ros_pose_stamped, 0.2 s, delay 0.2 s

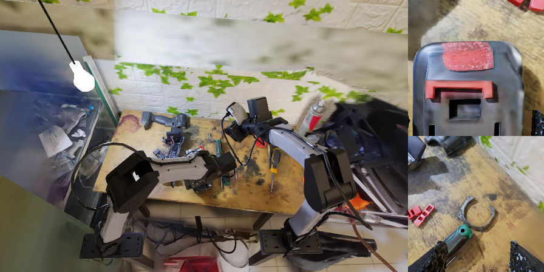R 402 -119 140, 48 50 -72, 71 -71 -1, 49. L 247 9 37, 38 16 -91, 38 -93 -1, 93. Camera -140 7 938, 53 -2 -84, -2 -100 1
right_pose: {position: {x: 0.4019, y: -0.1190, z: 0.1400}, orientation: {x: -0.859, y: -0.352, z: -0.341, w: 0.148}}
right_gripper: {position: 0.0492}
left_pose: {position: {x: 0.2473, y: 0.0086, z: 0.0368}, orientation: {x: -0.959, y: -0.187, z: -0.207, w: 0.044}}
left_gripper: {position: 0.0931}

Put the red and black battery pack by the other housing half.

right_pose: {position: {x: 0.4017, y: -0.1188, z: 0.1400}, orientation: {x: -0.859, y: -0.352, z: -0.341, w: 0.149}}
right_gripper: {position: 0.0501}
left_pose: {position: {x: 0.2453, y: 0.0111, z: 0.0751}, orientation: {x: -0.960, y: -0.186, z: -0.205, w: 0.048}}
left_gripper: {position: 0.0648}
